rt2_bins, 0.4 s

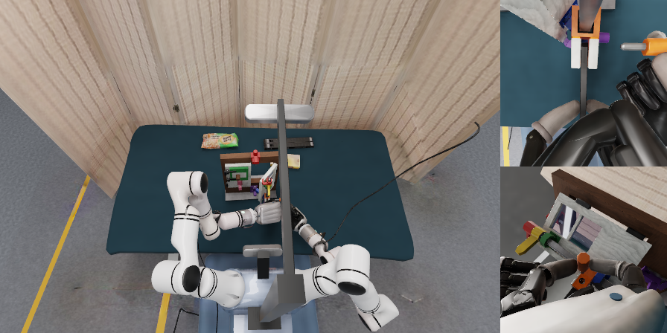R 358 -105 151, 61 65 45, 62 -3 -79, 13, tips 14 97 114, 5 114 148, -8 78 94, -25 82 77, -43 76 77. L 302 -40 145, 15 -2 -99, 2 -100 3, 5, tips 15 98 108, 43 106 137, 34 75 79, 51 74 70, 61 80 51. Camera -129 49 1255, 51 -2 -86, -2 -100 0

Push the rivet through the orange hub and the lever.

0 125 136 126 128 130 128 255 128 128 128 128 128 128 128 128 128 128 128 128 128 128 128 128 128 128 128 128 128 255 128 128 128 128 128 128 128 128 128 128 128 128 128 128 128
